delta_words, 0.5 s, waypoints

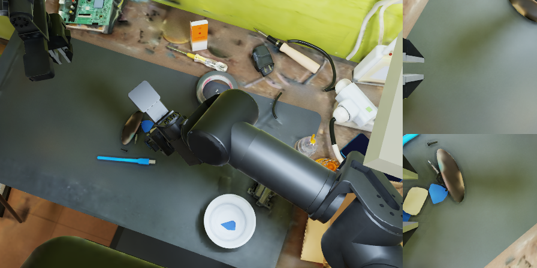R -95 827 240, -33 88 33, 72 0 69, 54. L -323 768 405, 0 100 0, -98 0 -21, 15. Camera 873, 0 96 27, 100 0 0

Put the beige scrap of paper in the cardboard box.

R left 11 down 31 away 13 tipaway 0 open 1 L right 0 tipaway 0 open 2
